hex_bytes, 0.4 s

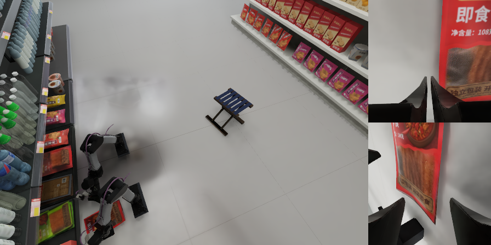R -586 1415 335, 16 60 -78, -31 78 54, 62. L -491 1411 148, -32 95 -7, -49 -10 86, 5. Camera 1386, 0 80 60, 100 0 0

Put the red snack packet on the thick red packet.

7EB86084D8008008004967EE7FD8397F68017EEF2C
